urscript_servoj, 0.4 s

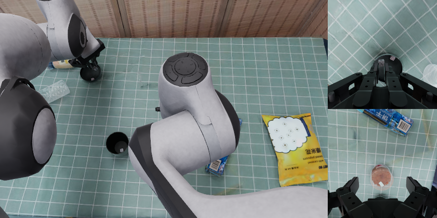R joints 12 -21 19 -153 10 133 65, 335 -46 203, 0 0 -100, -100 -6 0, 85. L joints -12 28 14 -112 -11 140 98, 622 265 92, 2 -1 -100, -71 70 -2, 10. Camera 141 -27 850, 37 3 -93, 2 -100 -3
servoj([0.2169, -0.3621, 0.3366, -2.6779, 0.1666, 2.3238, 1.1412]) # right
rq_move(0) # right
servoj([-0.2077, 0.4834, 0.2443, -1.9618, -0.1862, 2.4434, 1.7138]) # left
rq_move(225) # left

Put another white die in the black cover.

servoj([-0.2852, 0.2227, 0.2731, -2.2434, -0.0974, 2.4504, 1.6205]) # left
rq_move(254) # left
